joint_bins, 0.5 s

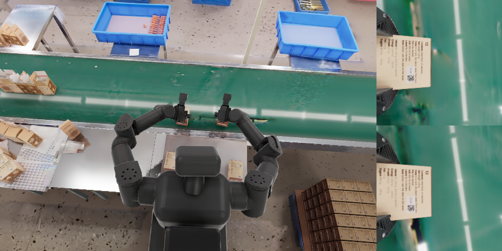R joints -55 -29 56 -72 -105 40 -62, 614 -187 82, 47 -10 -88, -18 -98 2, 69. L joints -70 26 -82 -74 114 35 52, 599 86 86, 49 -5 -87, -11 -99 0, 68. Camera -185 15 1343, 49 2 -87, 7 -100 1

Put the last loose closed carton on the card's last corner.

130 130 121 128 131 132 126 145 128 128 129 127 128 129 129 141
